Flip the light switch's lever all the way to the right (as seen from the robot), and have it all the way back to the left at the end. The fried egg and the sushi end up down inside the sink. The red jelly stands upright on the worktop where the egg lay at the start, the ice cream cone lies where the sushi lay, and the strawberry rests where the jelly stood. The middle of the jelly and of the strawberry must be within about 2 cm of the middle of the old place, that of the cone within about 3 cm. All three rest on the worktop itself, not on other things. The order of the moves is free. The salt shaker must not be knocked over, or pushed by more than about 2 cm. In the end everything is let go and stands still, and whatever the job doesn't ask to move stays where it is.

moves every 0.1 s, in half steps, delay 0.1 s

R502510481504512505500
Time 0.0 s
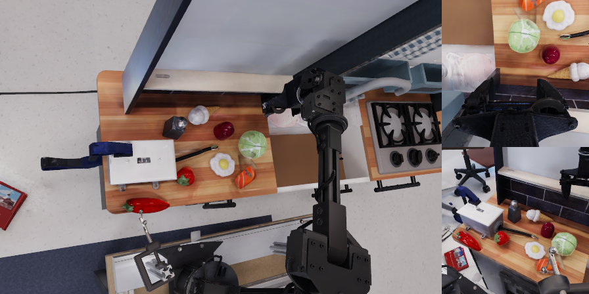C562 R595635306515599507402516487054

R502518464510526510500
R503528452509534514500
R507526450509536514500
R504530451509538514500
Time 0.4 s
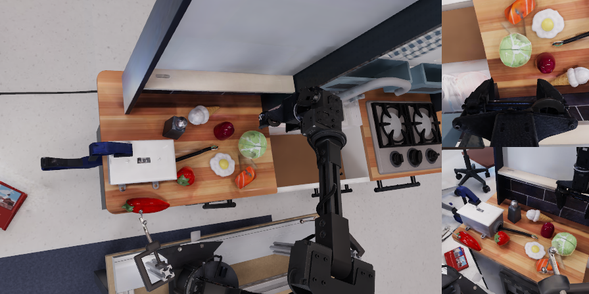C562 R595641298508599507400508504054

R504530451508538513500
R503530452508536513500
R505534454506538515500
R505536454506538515500
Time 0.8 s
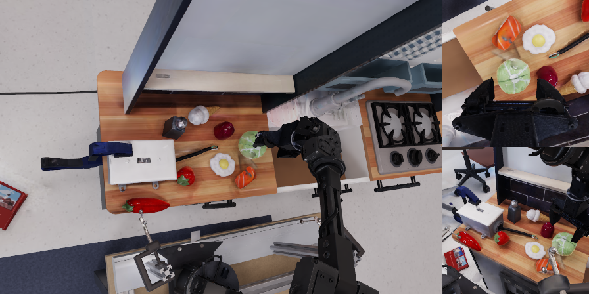C562 R595648288500600509404497529054

R505538454505538514500
R501538458502534514500
R501534468500528513500
R502530477500524510500
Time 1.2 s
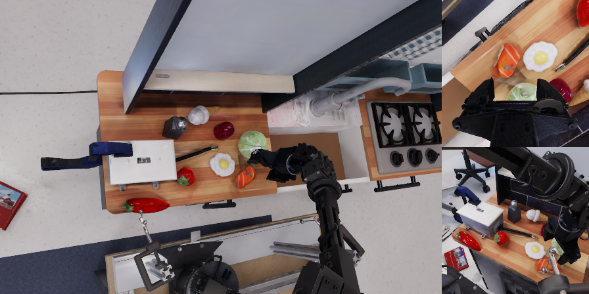C562 R595656279491599511415487551054

R502520484499516504500
R498520489499514504500
R499520494502514504500
R499518494502514504500
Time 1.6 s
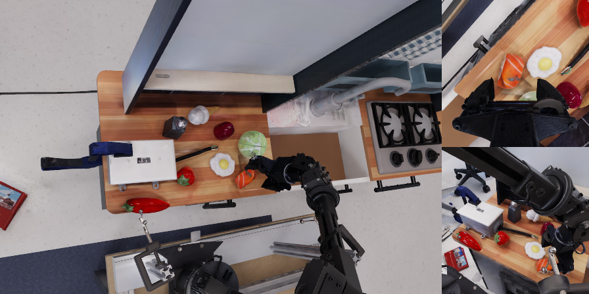C562 R595660276488599512421483559054

R499516494500512503500
R499516494500512503500
R499516494499512504500
R499514494500512503500
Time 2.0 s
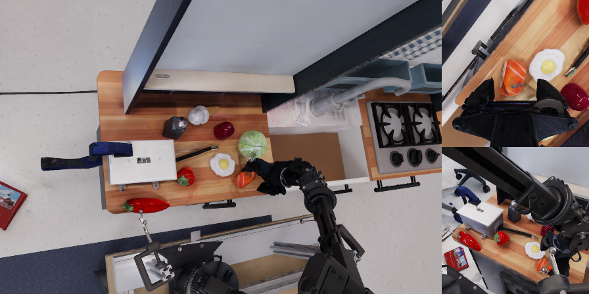C562 R595663275486598512426481565054

R501510498502508501500
R501504498
hold
hold
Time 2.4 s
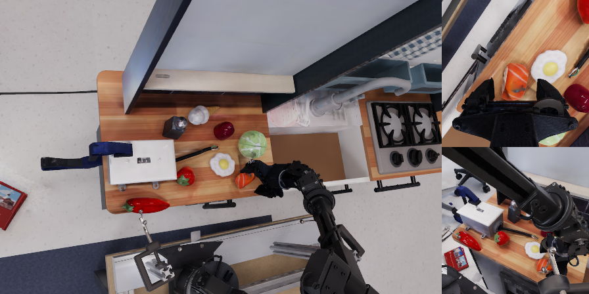C562 R594664274484598512429480568054

hold
R497512508
R498518513
R494518511
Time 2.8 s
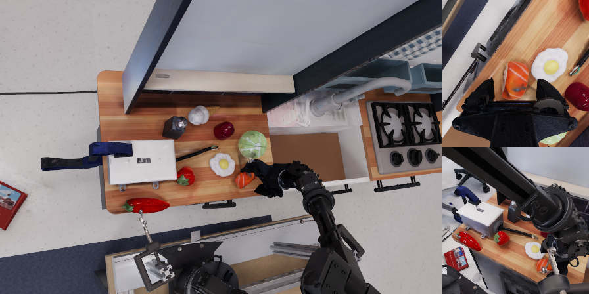C562 R595665275485598513430480568054

R494516508
R495516506
R495514506
R495516504
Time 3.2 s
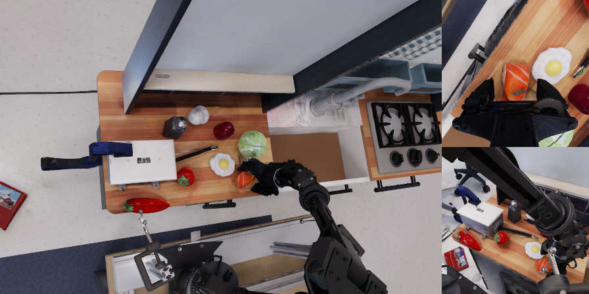C562 R594669276485598513431480569054

R495516504
R495512504
R496506502501498498462
R496502502501498498462
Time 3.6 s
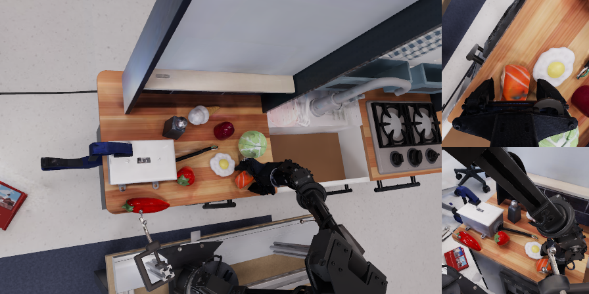C562 R594671277485598513431480570048

R496500502500498500475
R496500502500500500483
R499500502501498498483
R499500502500498500483
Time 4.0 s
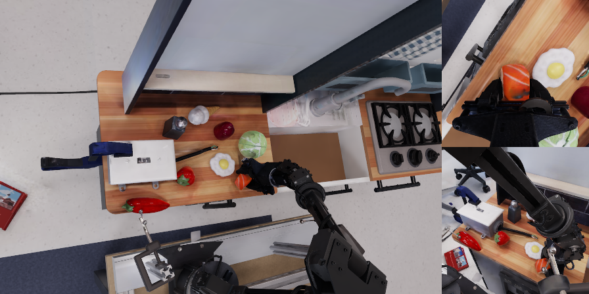C562 R594671277485598513431480570034

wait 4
R508476499501484496490
R520452500502470491490
R524442501502462491490
R529442504504462491490
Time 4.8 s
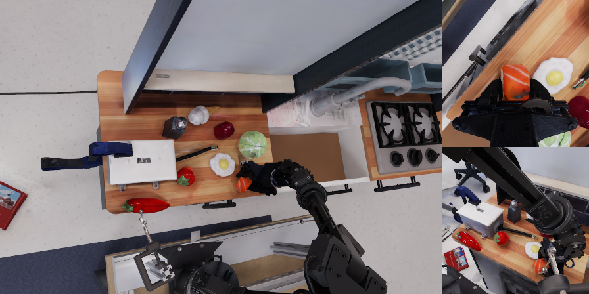C562 R594668275484598509422482560034

R535450506502464491490
R538456509500464493490
R543466512499464494490
R546476512496464495490
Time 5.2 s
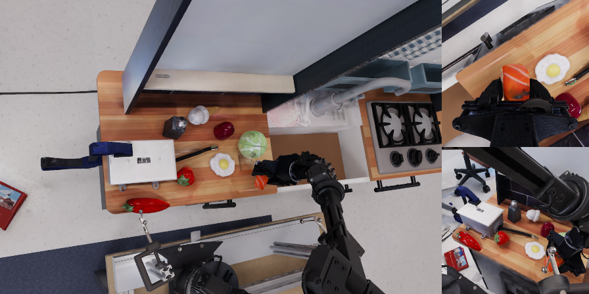C562 R599659277485599506408484535034

R551486516496464495490
R551494516497464498490
R551502516497464498490
R550506517497464498490
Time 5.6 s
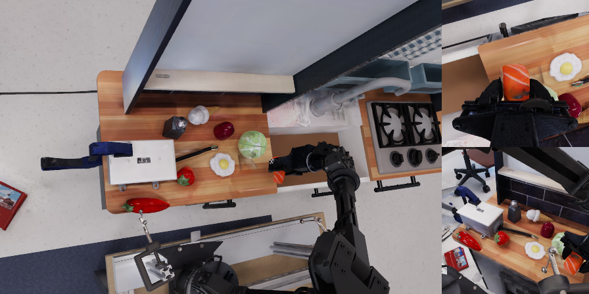C562 R608657281486599502401486508034

R548512516496464499490
R546518515496464499490
R546524515497464500490
R542526514497464500490
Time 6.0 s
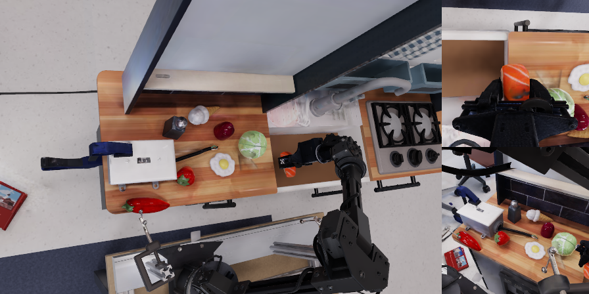C562 R617660285487599497403487481034

R540532510496464499490
R537534510496464499490
R536538509497464500490
R533540510498464499490
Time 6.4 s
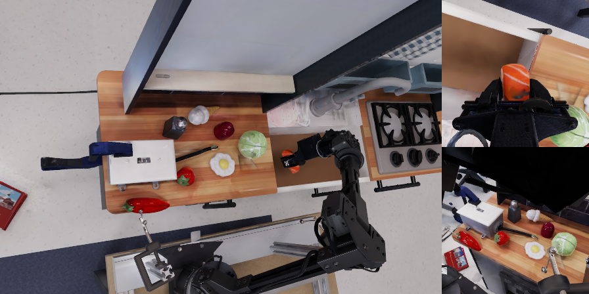C562 R623667288488599493412486455034

R529542504497464500490
R525544504496462502490
R520544503497462500490
R516546502497462500490
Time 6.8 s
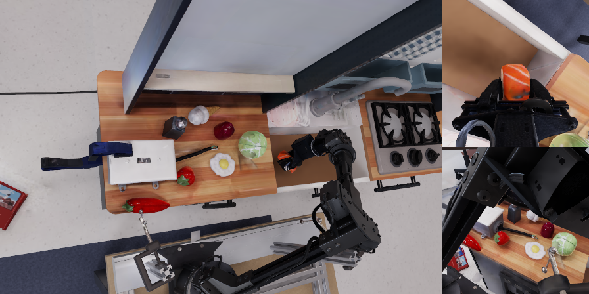C562 R626676289487598487428482433034

R512546501499462502490
R507548500498462503490
R503546492496478502490
R503540490498492499490
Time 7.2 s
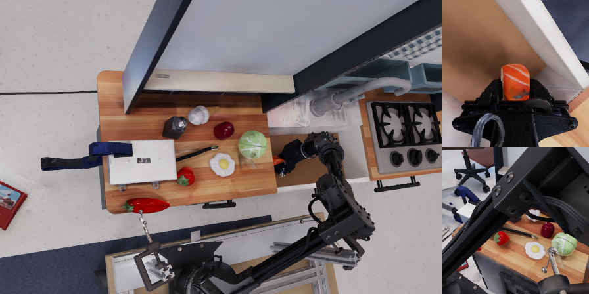C562 R627685288488598482447478418034

R503532490500496500490
R503526490
R504522491
R502518491498496499490
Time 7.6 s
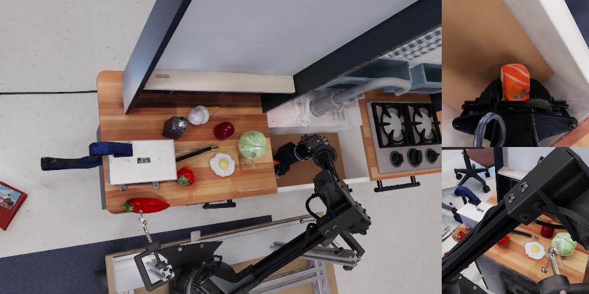C562 R628691288489598483449480416034

R503510492
R503510492
R505512494
R503516492
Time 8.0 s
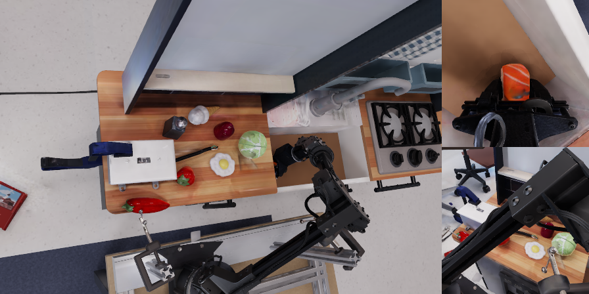C562 R627693288489598483450479416034

R500516493
R503512492
R503506492
R504502495
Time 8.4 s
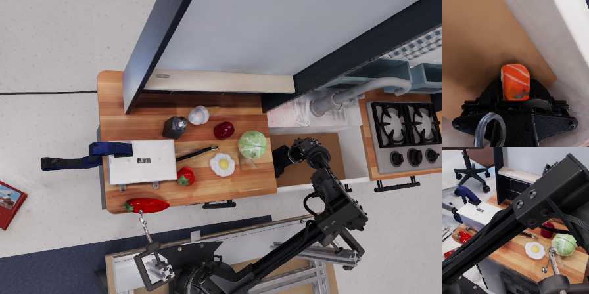C562 R627696287489598482450479416034

R506500495
R506500495
R505500496
R505500496
hold
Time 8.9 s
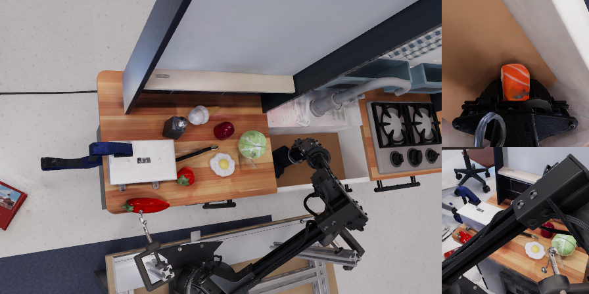C562 R627696287489598482451479416034

hold
hold
hold
R500500500500500500514
R500500500500502500511
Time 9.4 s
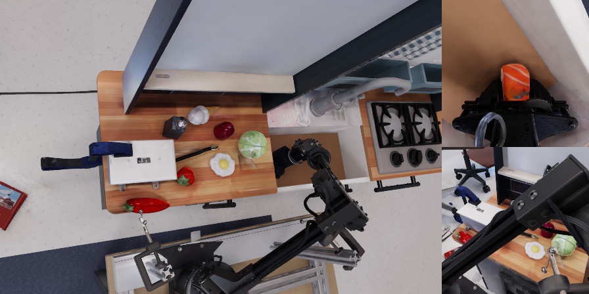C562 R627696286490598482451479416035

R500500500500500500508
hold
hold
hold
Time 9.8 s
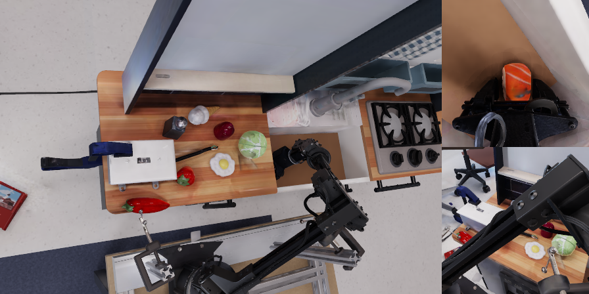C562 R627696286490598482451479416043

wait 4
R504480508503502500500
R511462516506502499500
R509432522504496501500
R504400525503490500500
R490386523508478499500
R476388515513468500500
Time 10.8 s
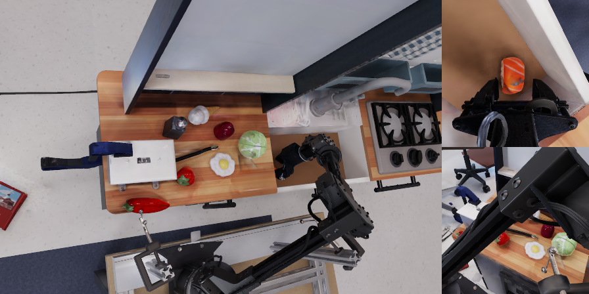C562 R629684287490598482456479413043

R454390511513464500510
R436398505510462500510
R422406501511462498506
R412414497511462498500
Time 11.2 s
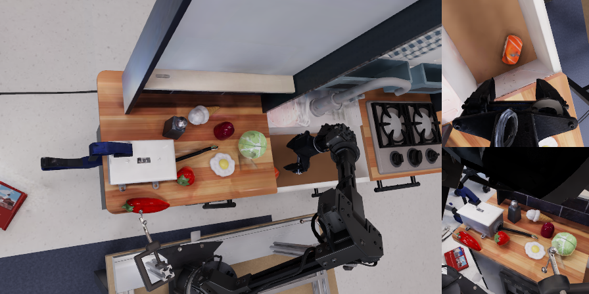C562 R621664290495599489479488403052

R414436495511466498500
R421452496511470498500
R428462496510472497500
R426478495508472496500
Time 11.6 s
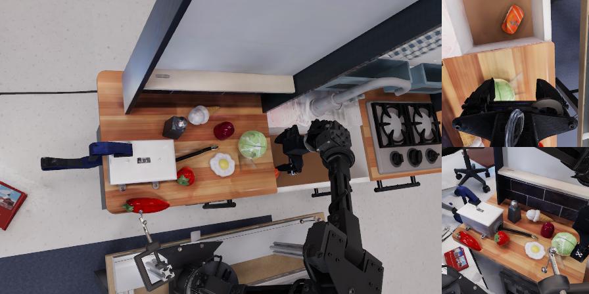C562 R606652288498600493501493400053

R423492493508472496500
R428498489505474496500
R445520494505474496500
R458540496504476498500
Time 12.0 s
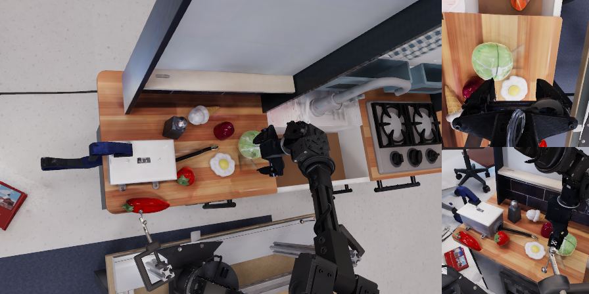C562 R593652287501600498518498402053

R468546493498480499500
R476532495500486497500
R485530496500490500500
R491528498500492500500
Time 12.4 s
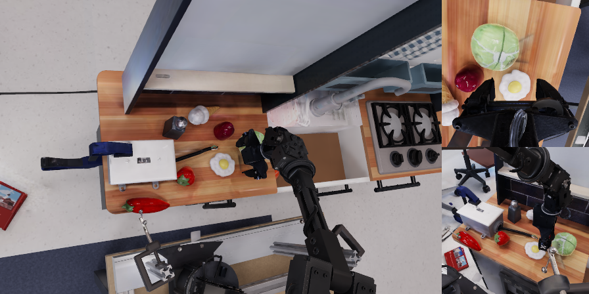C562 R588658286504600501529500404053

R496526499500494500500
R496522499
R496518499498496499500
R496518499498494499500
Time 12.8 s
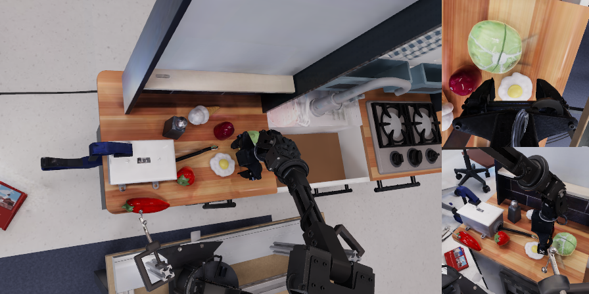C562 R587663287504600502532501405053

R494518498
R494516498
R496512499
R496506499
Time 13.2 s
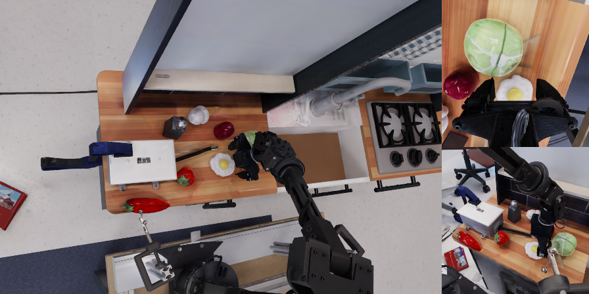C562 R587666287504600502533501406053

R496502499
R496502499
R496502499
R496502499
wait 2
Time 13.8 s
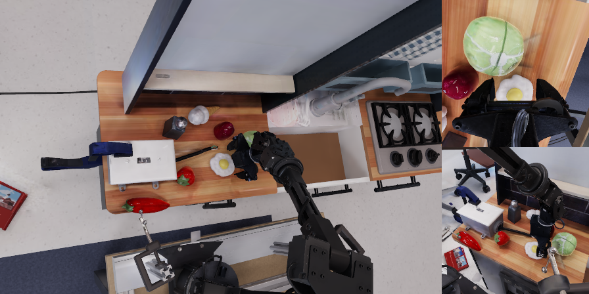C562 R587666286504600502534500406053

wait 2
R503512500
R504522498
R505522496
R505518496
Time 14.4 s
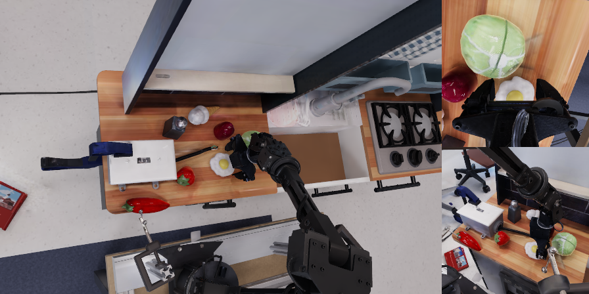C562 R587669287504600502535500406053

R504516498
R503516500
R503516500
R504516498
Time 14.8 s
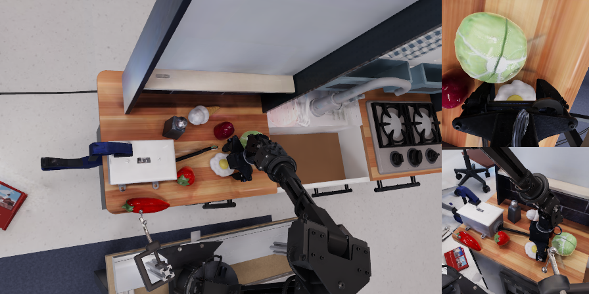C562 R587672287504600502536500407053

R502512497
R502506497
R502506497
R502506497
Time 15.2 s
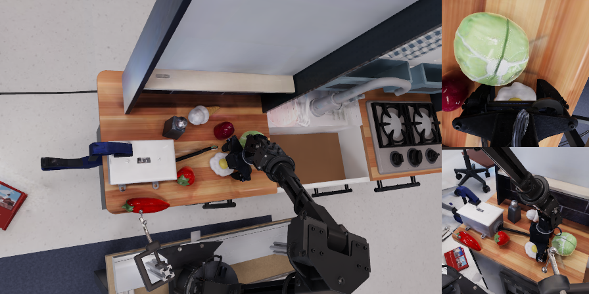C562 R587673287504600503536501407053

R502504497
R502506497
R502506497
R502504497
R502504497
R502506497499502502484
R502506497499502502484
R502504497499502502488
R501504498500502500488
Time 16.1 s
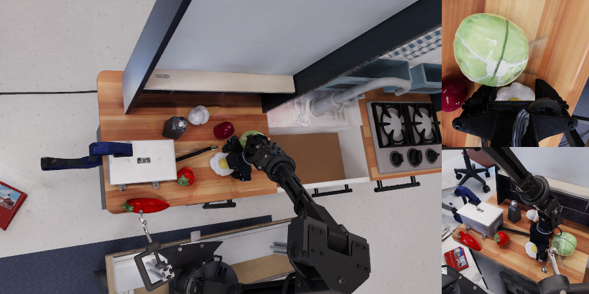C562 R587673287505600503536501407049

R501504498500502500488
R501504498
R501504498
R501504498
hold
R501504498
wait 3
R502486504502502501490
R502470511504504501490
R500434507
R494402505
R511384508506510495490
R532380514508518489490
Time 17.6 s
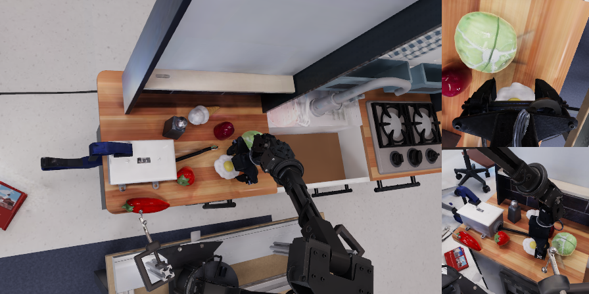C562 R587663285504600499535497406049

R552414517506520489490
R571448518506518492490
R566468515502516494490
R566486512502516494490
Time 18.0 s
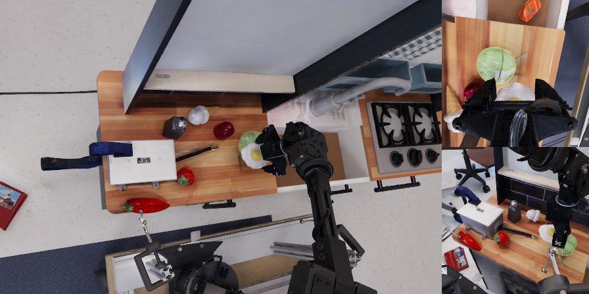C562 R597650288509600501523499403049

R570498517503514492490
R577502517503516492490
R556500515505512494490
R555508514505510494490
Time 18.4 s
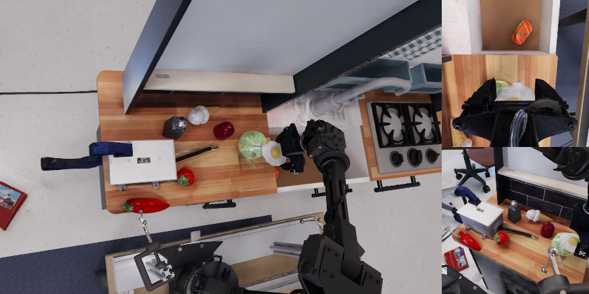C562 R609652290512599499513498401049

R561516516505512494490
R570522517505516494490
R552514511505512494490
R549518512503510492490
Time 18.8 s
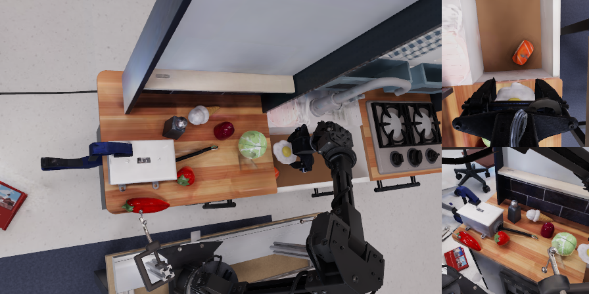C562 R620657291515599499506498400049

R555526514504514491490
R562536514506516492490
R544524508504512495490
R538528509504514495490
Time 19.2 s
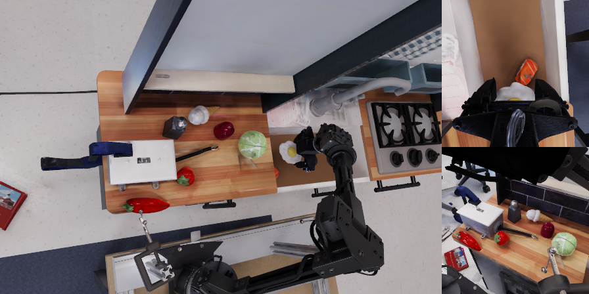C562 R629665293518598499500499400049

R543536512506514492490
R548548513506516492490
R535532506505512494490
R529534504504508495490
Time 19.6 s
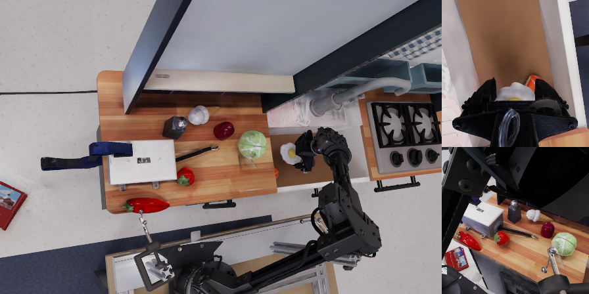C562 R636674294521598499491501400049

R528544509505510494490
R530552507505510494490
R521540506502506497490
R520528507502504497490
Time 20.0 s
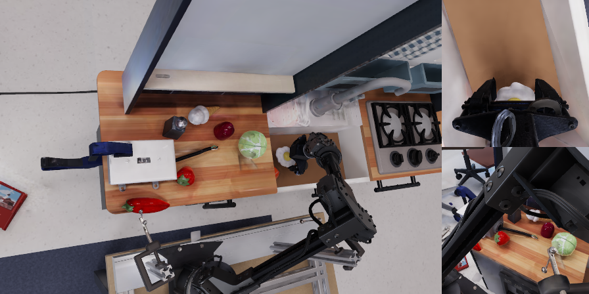C562 R640685293523597498487501401049

R520520510505504496490
R517518508505504496490
R516512505
R515506506
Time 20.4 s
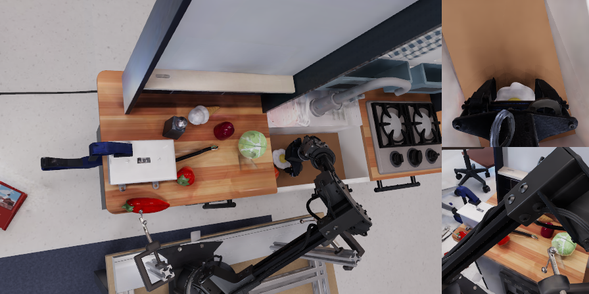C562 R642692293523597499486502401049

R516502509
R514498511
R513498510
R514498508
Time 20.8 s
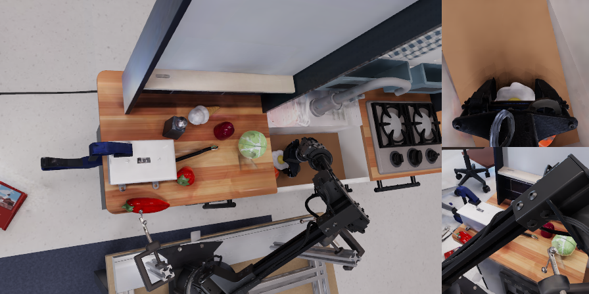C562 R643695293523597499486502401049

R516498509
R513494510
R510494507
R510492507
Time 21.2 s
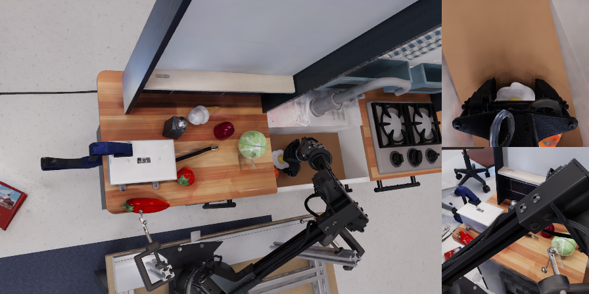C562 R643695294524597499486503401049

R508492506
R508492506
R508492506
R506494505
R505494504
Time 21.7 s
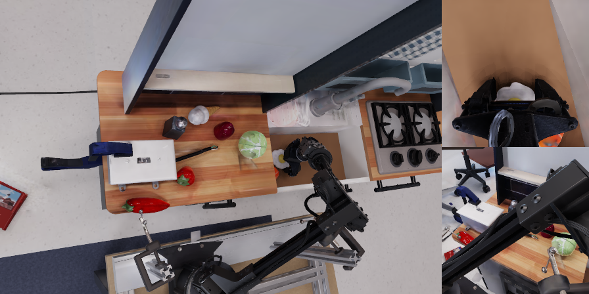C562 R644695294525597500485503401049

R504496501
R502496501
R502496501
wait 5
R500500503500500500514
R500500500498500499505
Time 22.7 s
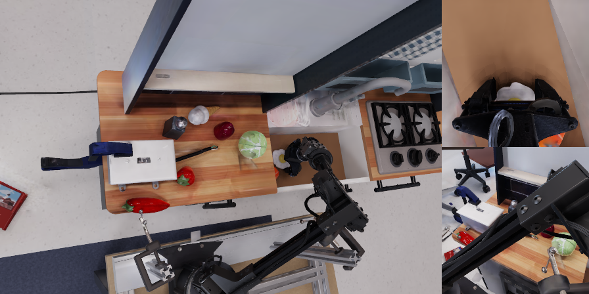C562 R644695294525597500485504401049

hold
hold
hold
hold
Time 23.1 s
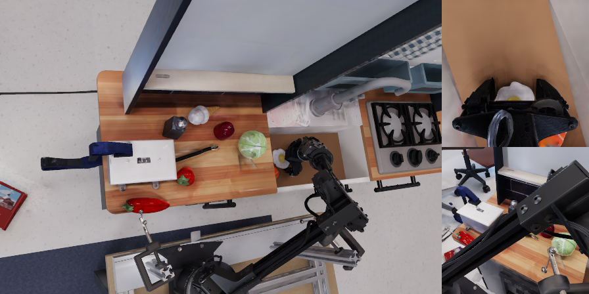C562 R645695294526597500485504401052

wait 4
R494486498499500502500
R488472496499500504500
R478438496499504504500
R470408497502510504500
R452396504507520508500
R436390509510532510500
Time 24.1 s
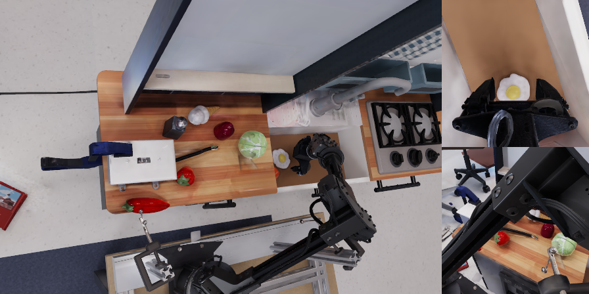C562 R642682294524597499478505403052

R422398511509536512500
R413406513507534510500
R402418514507534510500
R395426514507534510500
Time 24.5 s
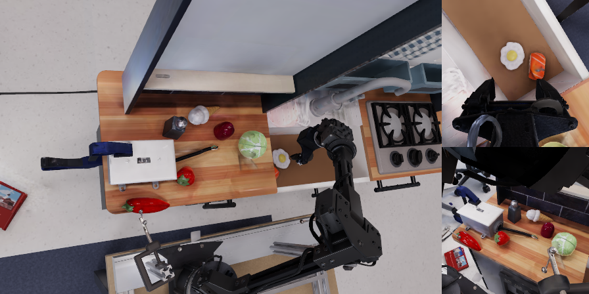C562 R628662296518598499452508412052

R404444511504526511500
R420460510504520508500
R428470506503522510500
R445478504501514508500
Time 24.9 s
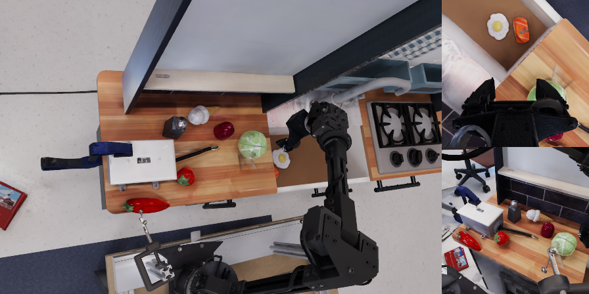C562 R611652299512599500434508425052

R442484504501512506500
R432490504500520507500
R418488506500520510500
R439490504500512507500
